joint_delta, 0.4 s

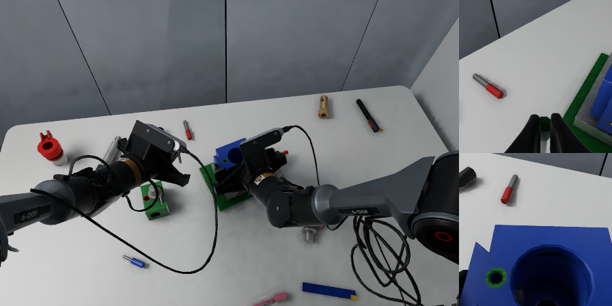R joints 48 118 -52 49 -34 -29, 387 -20 102, 80 27 -53, 33 -94 1, 87. L joints -15 103 -44 43 -30 -26, 403 113 149, 65 -55 -52, -64 -76 -1, 9. Camera 10 48 710, 55 -8 -83, -14 -99 0

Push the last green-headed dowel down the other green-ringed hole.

R497507493497500504459 L500500500500500500491
